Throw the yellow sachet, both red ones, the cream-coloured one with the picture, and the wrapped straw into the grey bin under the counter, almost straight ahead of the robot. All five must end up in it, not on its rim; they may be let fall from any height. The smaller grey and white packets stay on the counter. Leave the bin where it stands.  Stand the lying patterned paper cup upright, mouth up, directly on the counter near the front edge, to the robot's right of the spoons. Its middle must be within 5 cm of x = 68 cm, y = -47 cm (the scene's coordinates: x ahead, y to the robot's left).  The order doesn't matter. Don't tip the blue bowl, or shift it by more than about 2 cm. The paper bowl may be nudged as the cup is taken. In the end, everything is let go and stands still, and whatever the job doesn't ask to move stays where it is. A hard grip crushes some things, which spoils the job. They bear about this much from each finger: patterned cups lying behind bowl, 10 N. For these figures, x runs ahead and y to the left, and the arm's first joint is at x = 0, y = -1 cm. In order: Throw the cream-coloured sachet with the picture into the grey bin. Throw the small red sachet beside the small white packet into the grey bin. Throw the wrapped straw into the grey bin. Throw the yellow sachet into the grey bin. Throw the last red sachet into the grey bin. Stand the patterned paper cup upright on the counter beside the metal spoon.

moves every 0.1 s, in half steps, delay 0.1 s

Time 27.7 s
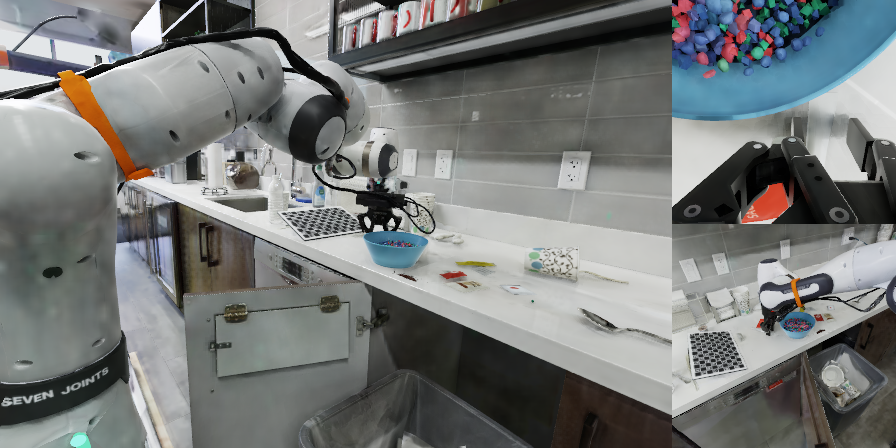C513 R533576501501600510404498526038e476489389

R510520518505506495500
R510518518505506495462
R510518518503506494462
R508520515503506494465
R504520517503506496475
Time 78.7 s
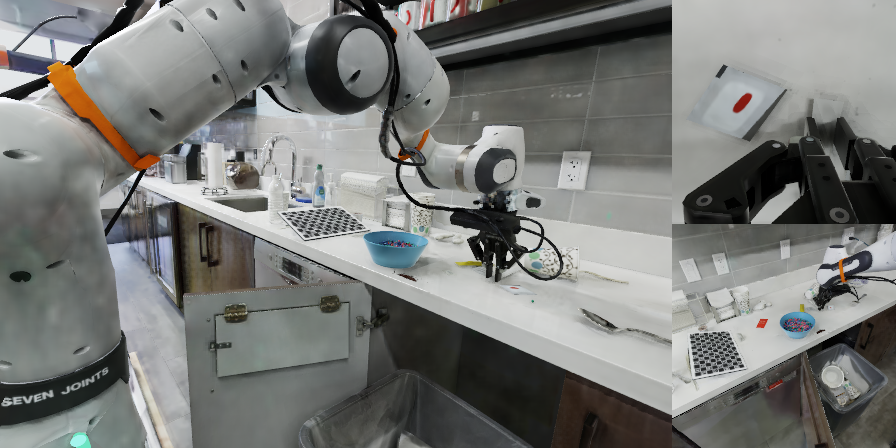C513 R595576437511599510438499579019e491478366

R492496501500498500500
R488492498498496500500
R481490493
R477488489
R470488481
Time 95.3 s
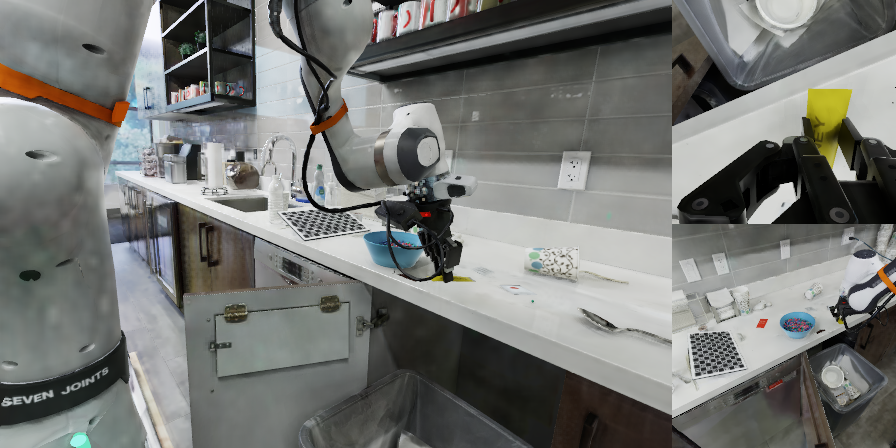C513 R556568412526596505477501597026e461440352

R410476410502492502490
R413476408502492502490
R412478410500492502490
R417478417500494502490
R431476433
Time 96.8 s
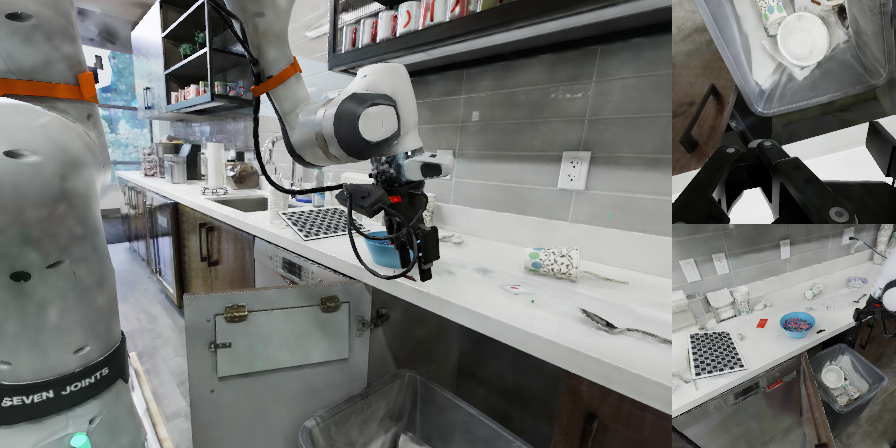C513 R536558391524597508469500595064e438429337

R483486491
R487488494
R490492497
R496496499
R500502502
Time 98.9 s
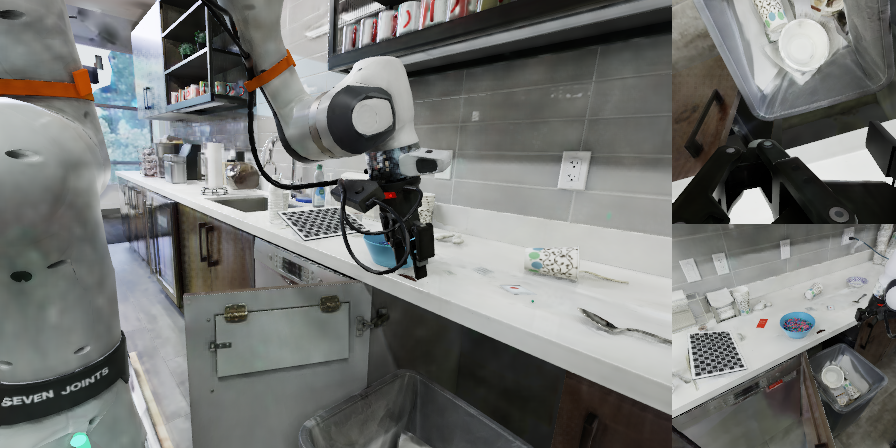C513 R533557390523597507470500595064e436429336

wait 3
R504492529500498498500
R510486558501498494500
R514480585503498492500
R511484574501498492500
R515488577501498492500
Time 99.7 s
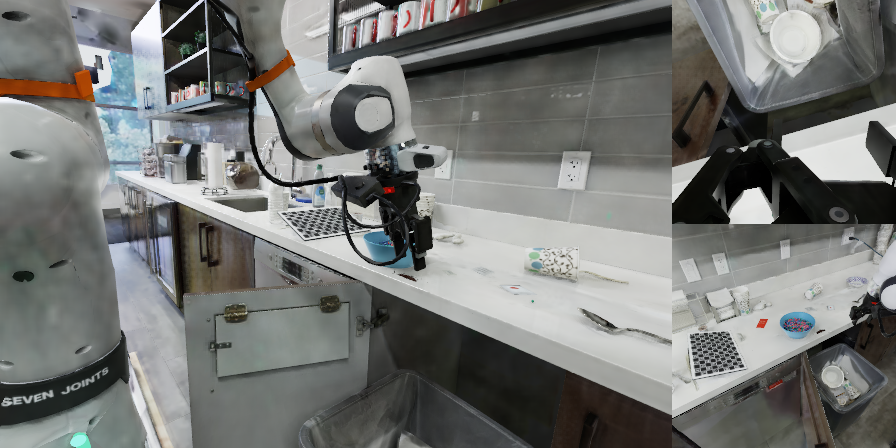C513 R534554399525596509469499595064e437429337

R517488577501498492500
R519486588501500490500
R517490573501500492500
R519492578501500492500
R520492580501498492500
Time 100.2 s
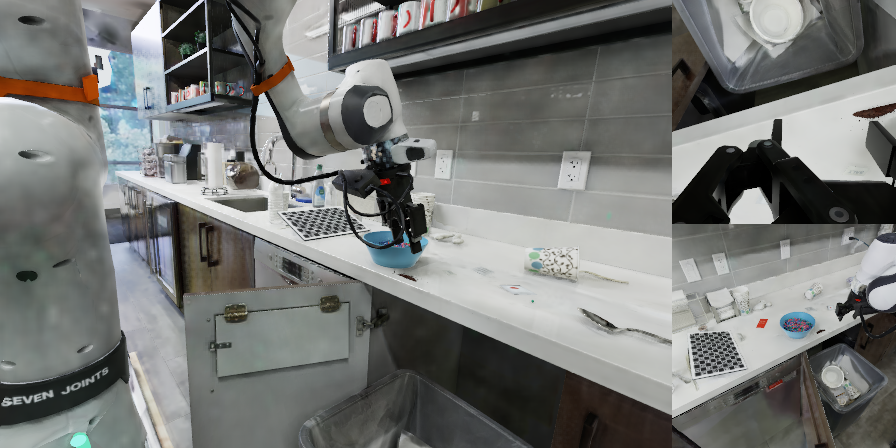C513 R536551413529595511467499595064e441430342

R521490590501498490500
R517494575501498492500
R519496580501500492500
R520498582501500492500
R521496590501500490500
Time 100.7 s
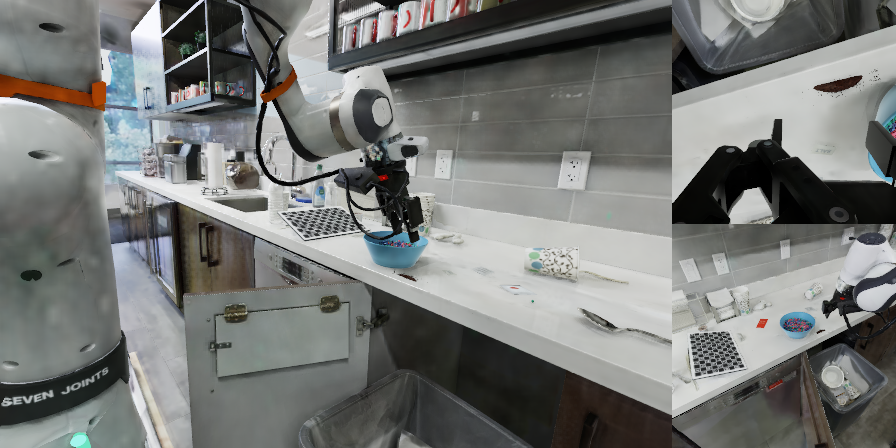C513 R538550427533593513466499594064e446432346

R517498575501500492500
R519500578501500492500
R520500582501498492500
R523500590501498490500
R519502574501500492500
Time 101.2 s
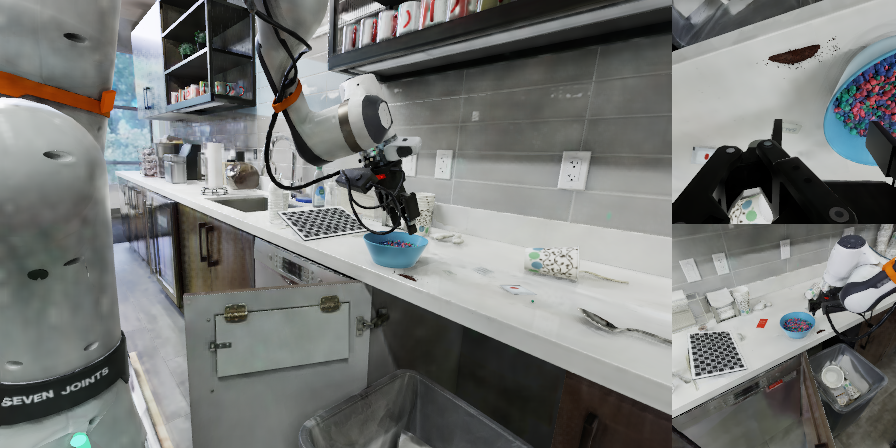C513 R541549444538591517464498593064e452436353

R521502576499500492500
R523502578499500492500
R526500587499500490500
R524500572499502492500
R525502575499502492500
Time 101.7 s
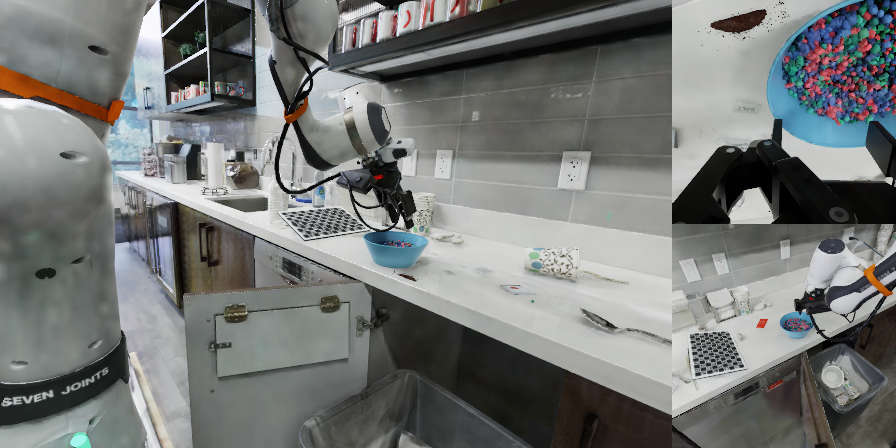C513 R543549459542589520462497592064e457441360

R527502579499502490500
R529500589500500488500
R526500573499500490500
R527502577499500490500
R529504579499502490500
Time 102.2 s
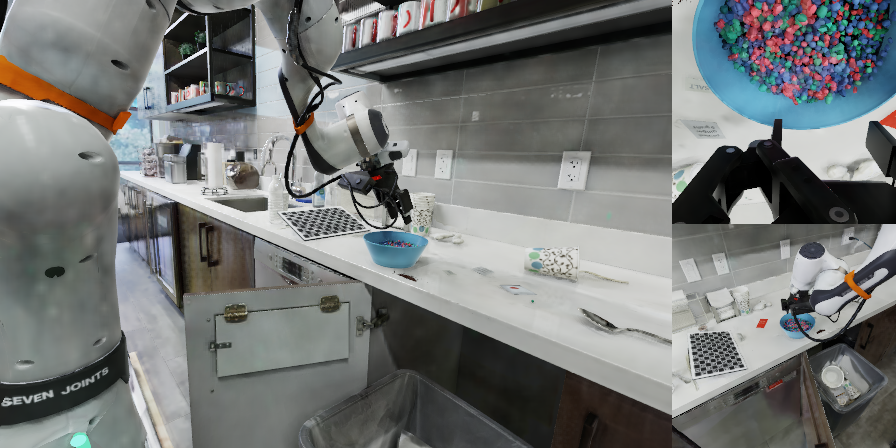C513 R545549472545587522460497592064e460447367

R531506590500502488500
R527506575499502490500
R529512577499502490500
R531518579499502490500
R533522588502502488500
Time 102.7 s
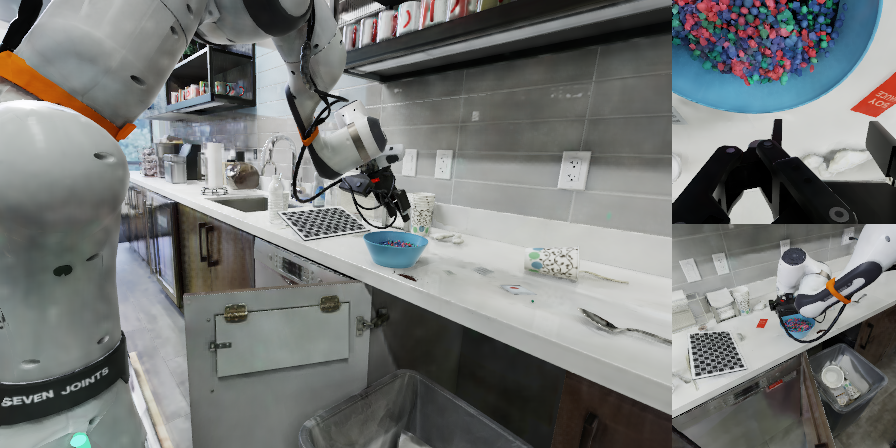C513 R547551488548584524459498591064e463456377

R530520573502502488500
R530528573502502488500
R531534575502502488500
R533536580502502488500
R532532567502502488500
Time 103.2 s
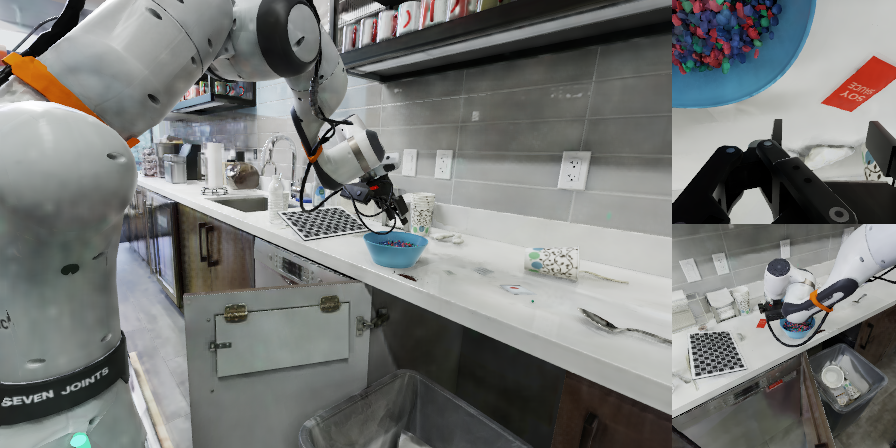C513 R549556500551582526457498590064e465466385

R531532561502502488500
R531528551502502488500
R530524543501504490500
R527520536499504492500
R526516530499504492500
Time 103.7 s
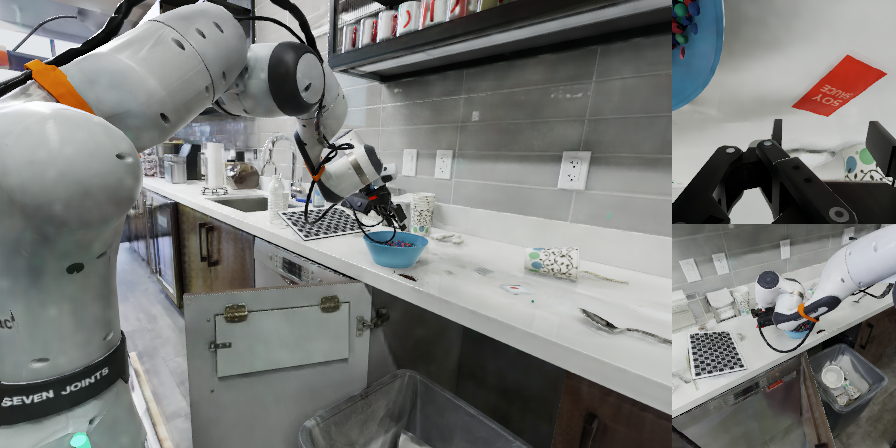C513 R550564511554579528456499590064e466479392

R525512524501504492500
R524508518501504492500
R522508513499504494500
R522506513499504494500
R520506513499504494500
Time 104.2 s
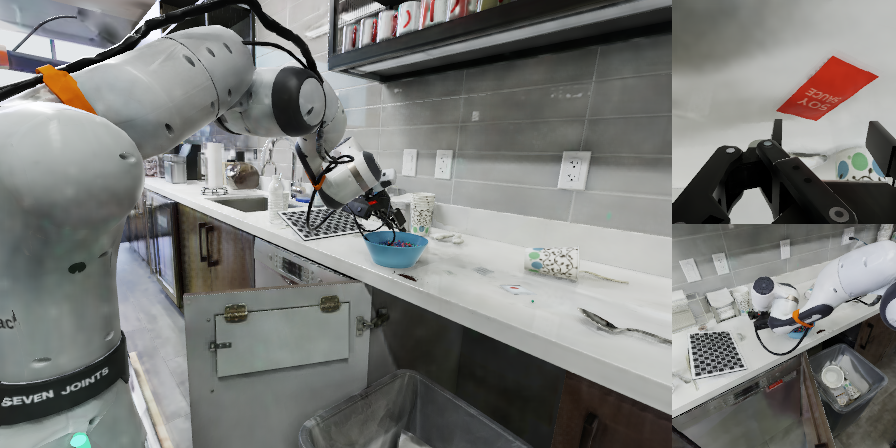C513 R551567516556578528456499590064e467486395

R519504509499502494500
R518502503499502494500
R519498497
R519494495
R517492494
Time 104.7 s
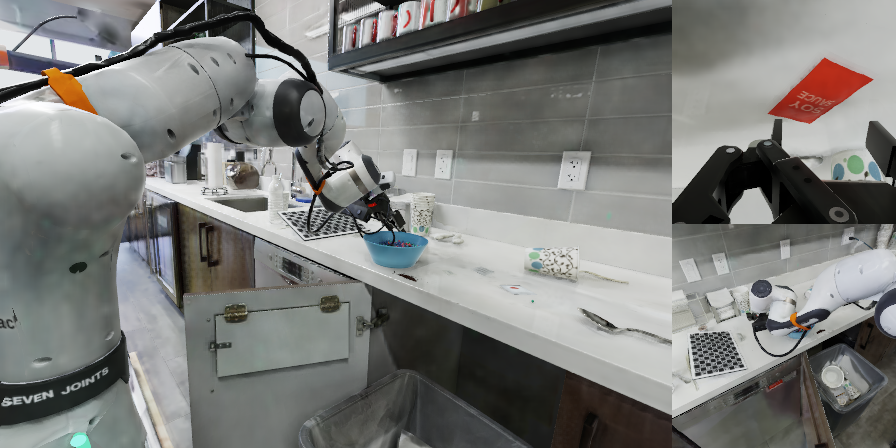C513 R552568518556578529456499590064e467489396

R517492494
R513496494
R509498495
R505502497
hold
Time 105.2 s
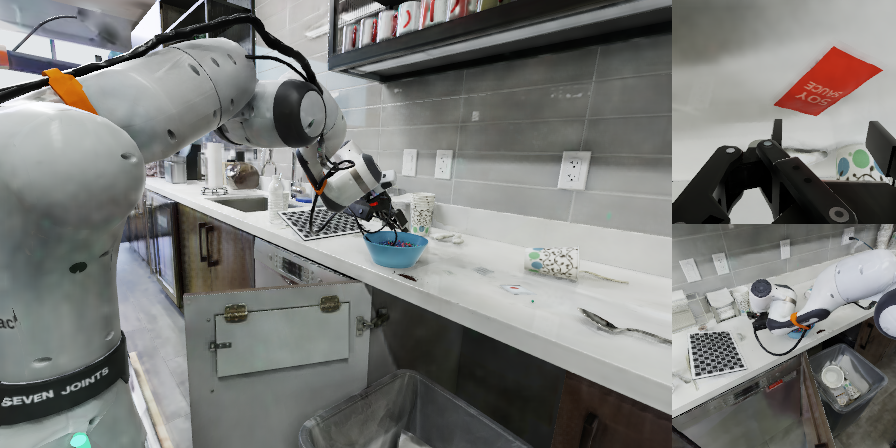C513 R553567517558576528456501590064e467489396

hold
hold
hold
hold
R506522503500502502500
R509544505499504504500
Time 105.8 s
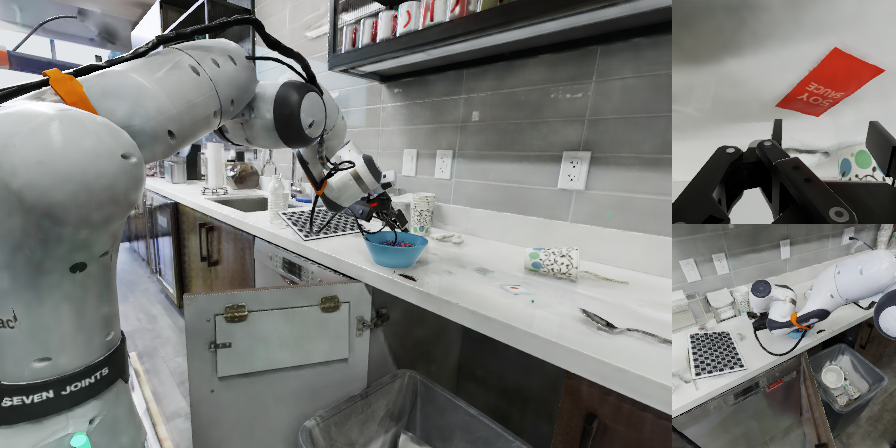C513 R554567517558576527457501590064e467491396

R509550509
R508550513
R504538513
R500524512
R499516510
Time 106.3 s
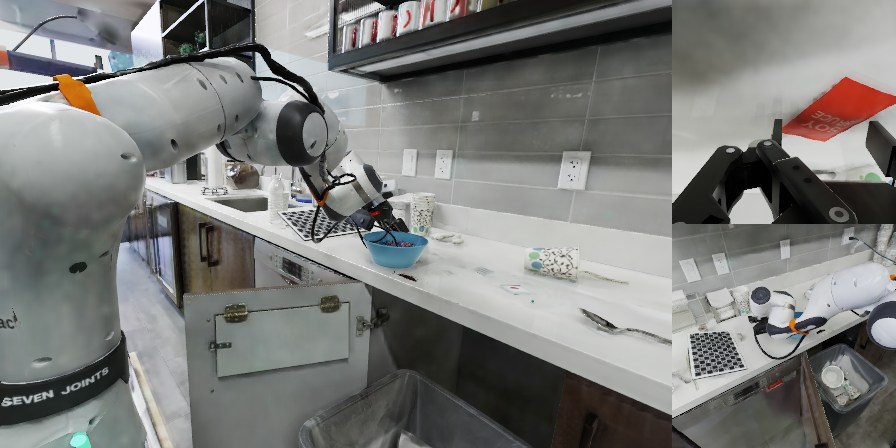C513 R556575517559577526458502591064e468497397

R497510508
R498508498501502508500
R502506488498504512500
R503508480496504516500
R506506477495502518500
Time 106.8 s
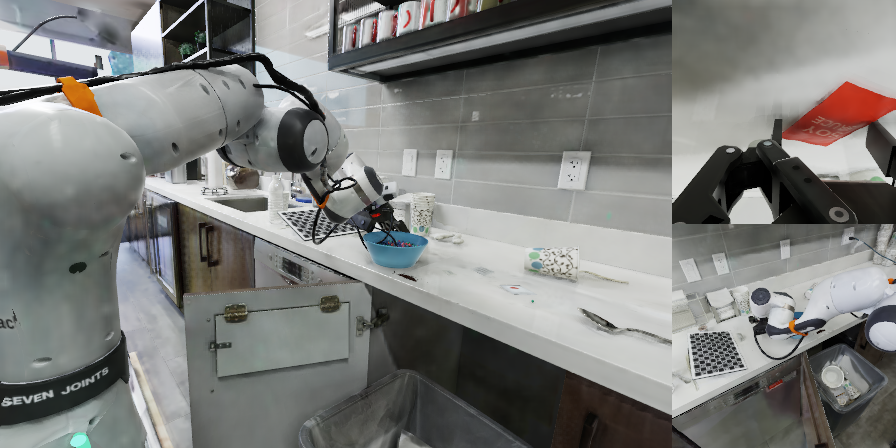C513 R557576516558578524461501592064e468500397

R504506476493498519500
R506506473491494519500
R507506469491492519500
R504506470491490519500
R497506479494490515500
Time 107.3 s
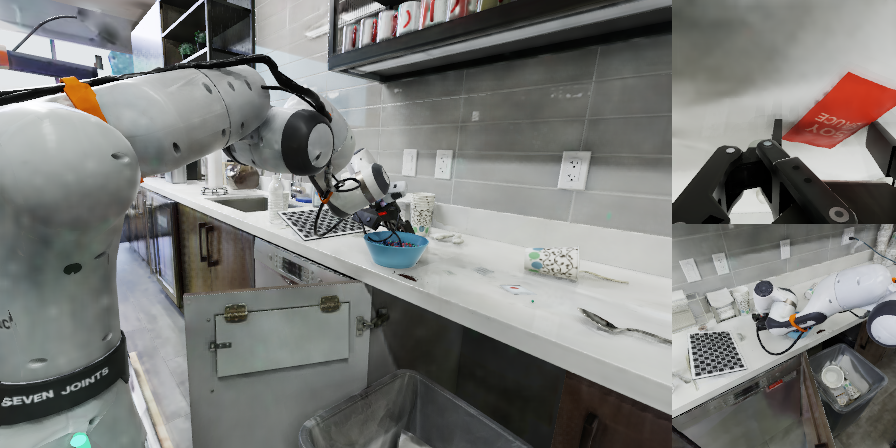C513 R560576513553582522462500592064e471499396

R493504481494490515495
R489504482494490515495
R487504482494490515500
R489506480492488515500
R491506478492488515500
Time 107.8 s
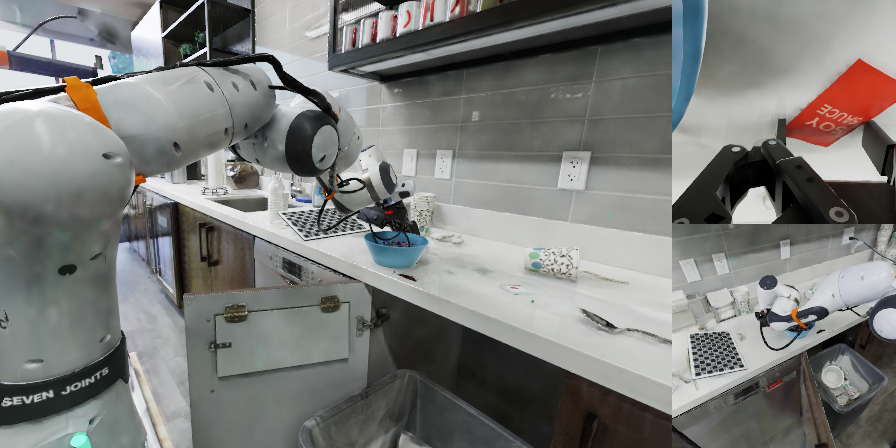C513 R562576510548585522459500591059e473499394

R491506476492488515500
R489506482494490513500
R486504488494492511500
R483504491497492510500
R481504493497494508500
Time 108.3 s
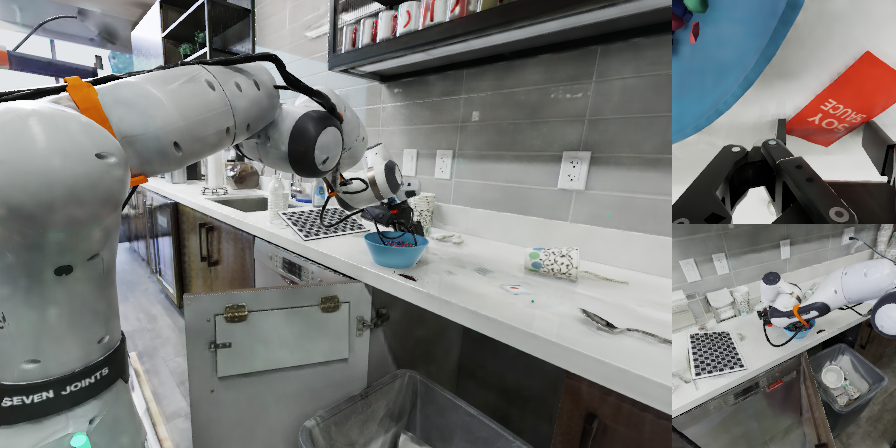C513 R563576508545587521457500590059e475498393

R481504495497494508500
R481504495497494508500
R481504495497494508500
R483504493497496506500
R487504494
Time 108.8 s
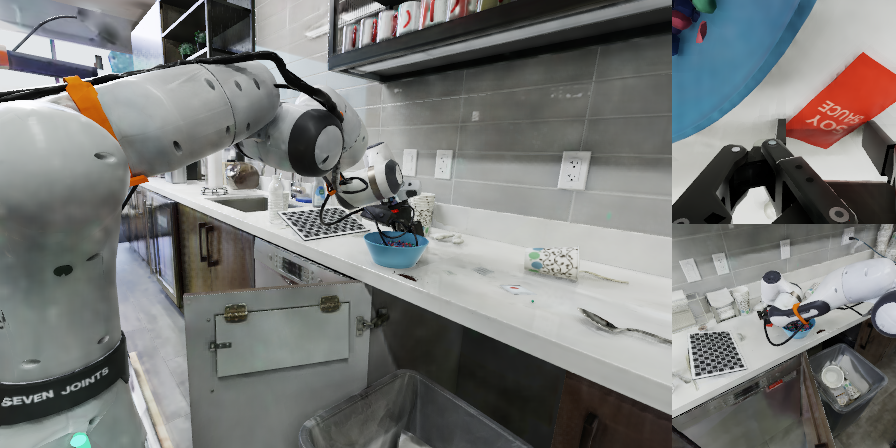C513 R562576507542588522454500589060e475498392

R490504497
R496504497
hold
R502504500
R504504501
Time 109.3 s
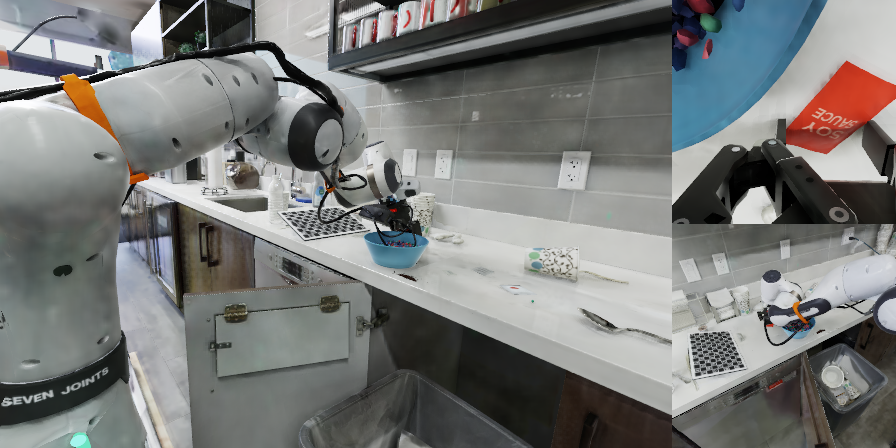C513 R560576507541589521454500589060e475496392

R504504501
R504504501
R504504501
R504504501
R504504501
R504504501
R502502500502510498500
R500502500503518494500
R496502499503526492500
R494502499503530490500
R490502501502534486493
R486500500502536484493
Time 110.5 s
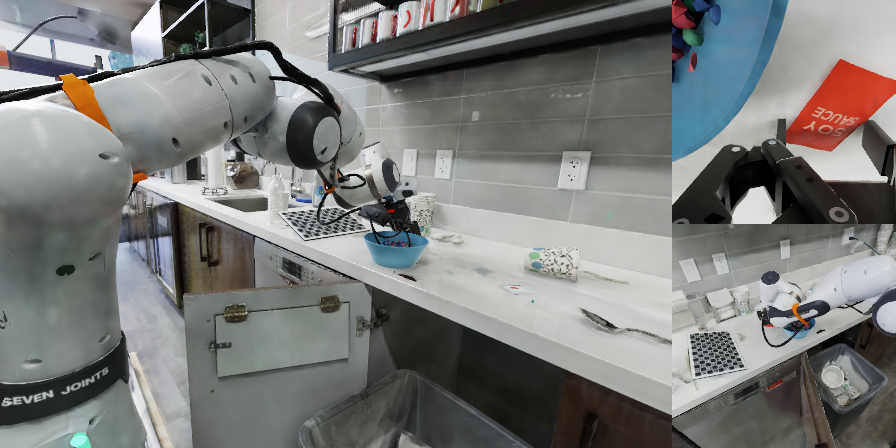C513 R561576507545587518464499593058e473496394

R482500501503536482492
R477502507505532482500
R484502502501518494500
R493504495499502506500
R501504490496490514500
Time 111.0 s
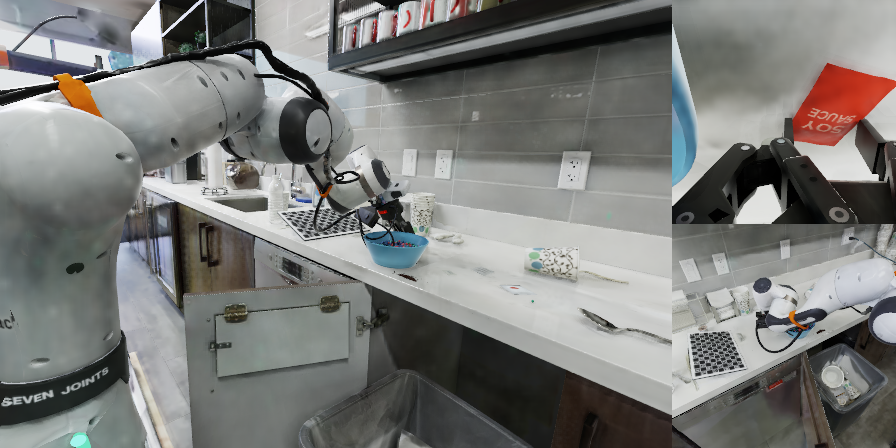C513 R560576506553584513477500597050e470496395

R506504485495482518500
R511504481493476517500
R515504480494472515500
R515504478494472515500
R513504478494470515500
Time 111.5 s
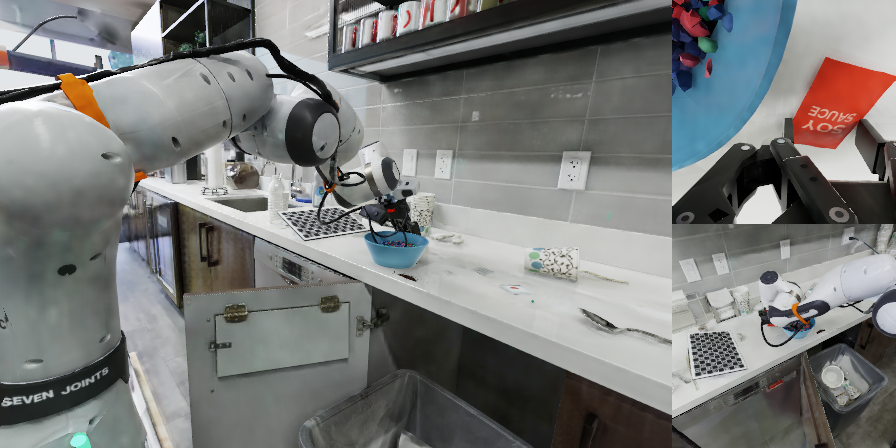C513 R563576504543589517464500593050e474495392

R514504476492470513500
R516504472492470511500
R519504470493472509500
R519504468493474509500
R519504466493476509500
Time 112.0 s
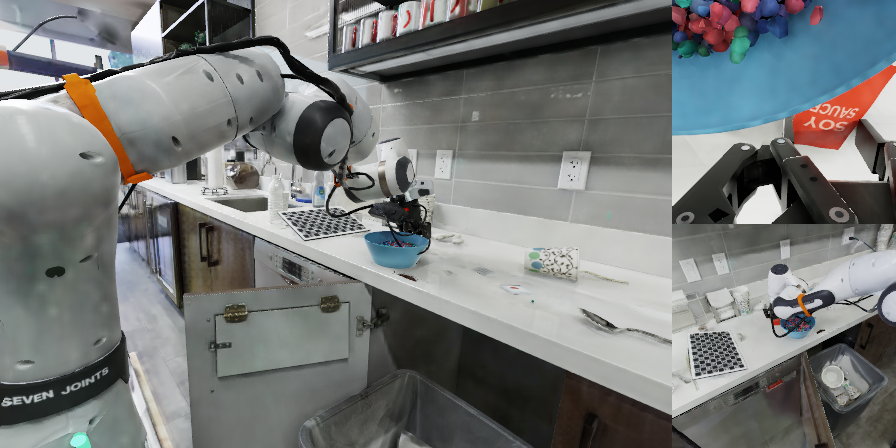C513 R566576500533592521448499586050e479495388

R519504464493480507500
R521504465493482505500
R521504465493486505500
R522504463493486505500
R522504463493488505500
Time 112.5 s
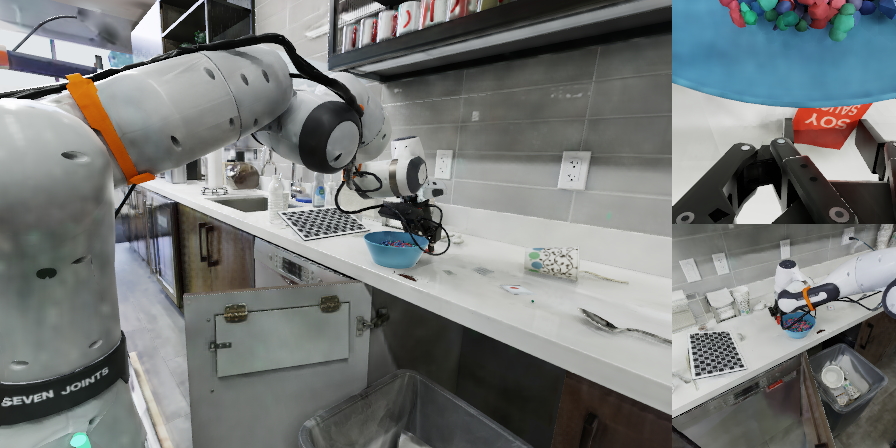C513 R569576495527594522439499579050e482494385

R522504461493488505500
R524504459493490505500
R524504459493490503500
R524504459493490503500
R524504459493490503500
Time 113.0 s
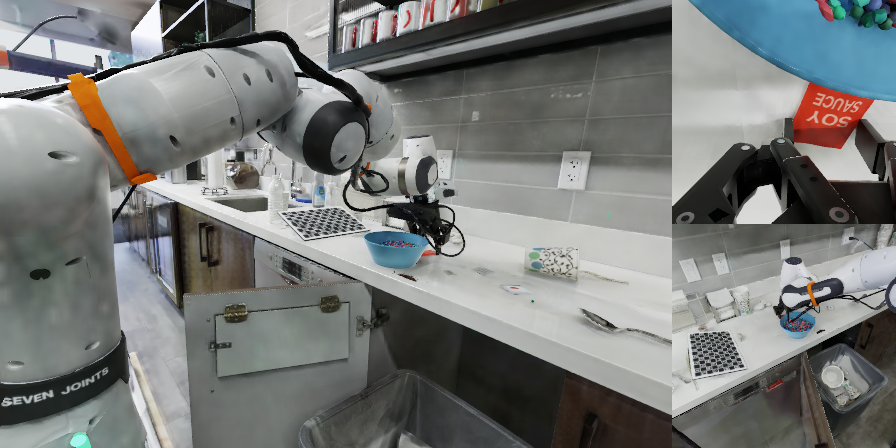C513 R573576490523595522434499575050e485494382

R523504457493490503500
R523504455493490503500
R521504453493490505500
R521504453491488505500
R520504450491488505500
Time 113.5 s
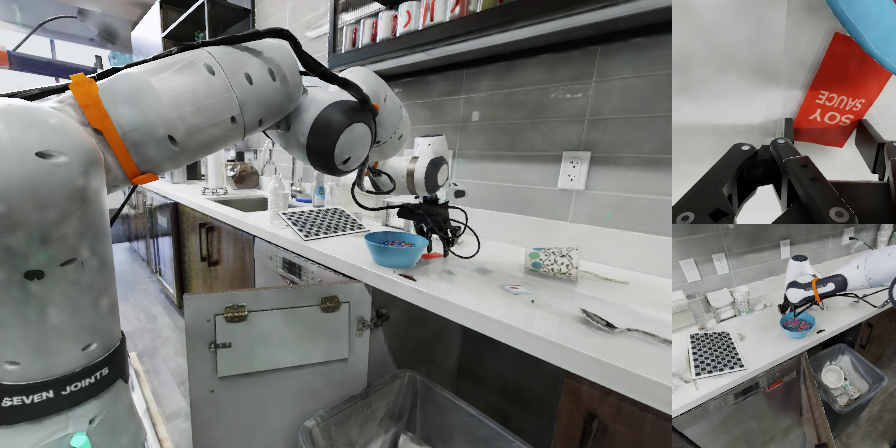C513 R576576485520595522430499571050e487494380

R517504452491486505500
R517504456491484503500
R514504460491480503500
R512504461491476503500
R509504465492472501500
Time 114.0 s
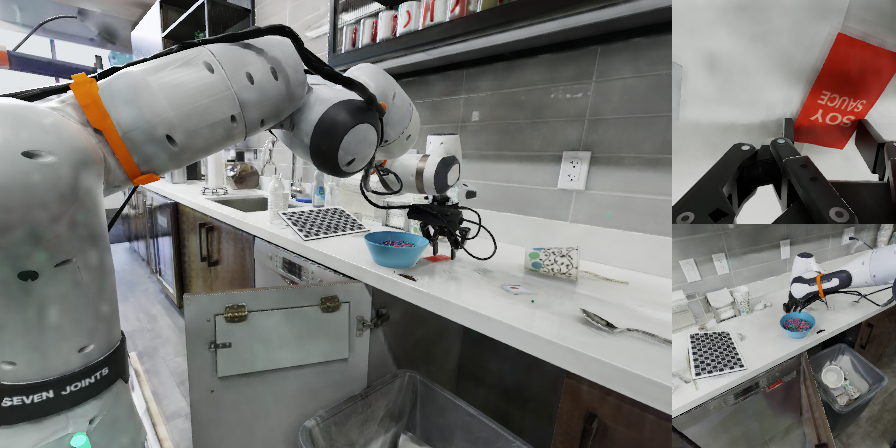C513 R579576479516596522423498563050e489493377

R509504467494470501500
R506504473494468499500
R506506475496468499500
R503506478496470499500
R503506478496470499500
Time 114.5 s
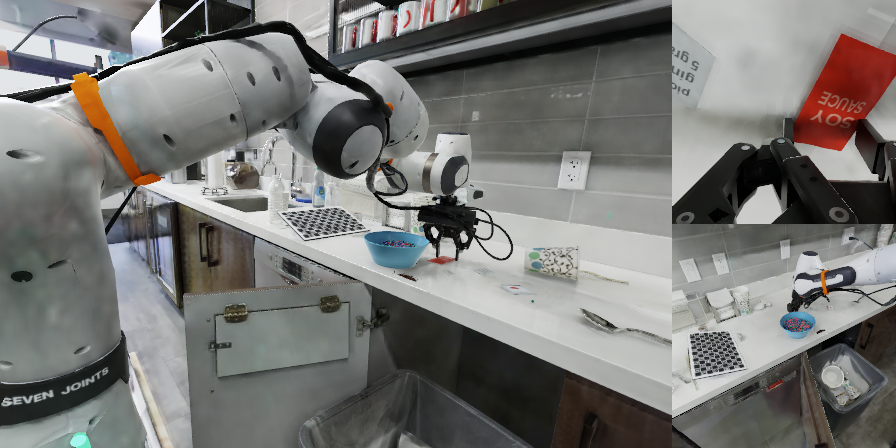C513 R580576476512596524412499548050e491493374

R503506480496470499500
R503506482498470500500
R504506484498470500500
R504506484498470500500
R504506486500470498500
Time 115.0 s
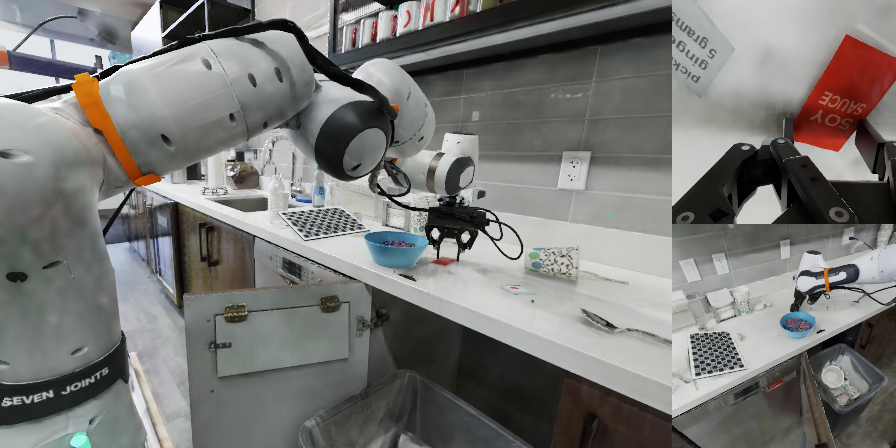C513 R580576474508596525405499531050e493493372

R506506489502470498500
R506506489502470498500
R506506489502470498500
R506506487502470498500
R506506487504472499500
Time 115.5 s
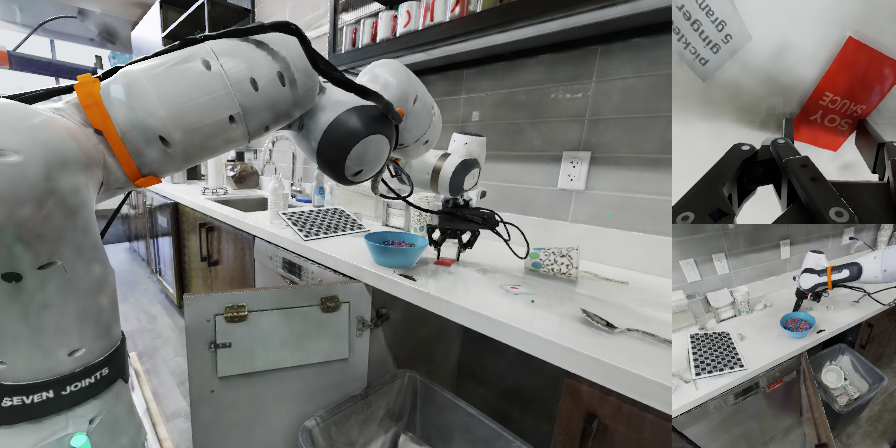C513 R579576474503596529401500513050e494493370

R506506487506472499500
R506506487506472499500
R508504487508470499500
R508504489510470499500
R508504489512470500500
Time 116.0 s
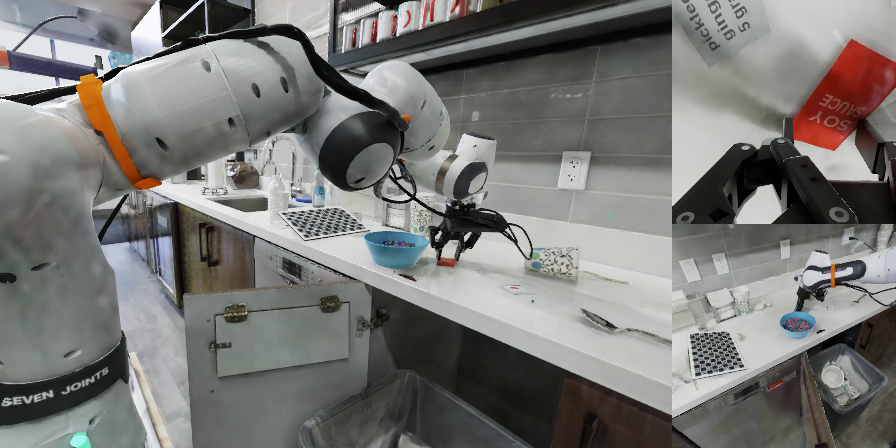C513 R579576473498594534400500497050e496494367

R508504489514472502500
R510504489510480501500
R509506491506488501500
R511506492502494498500
R511506494
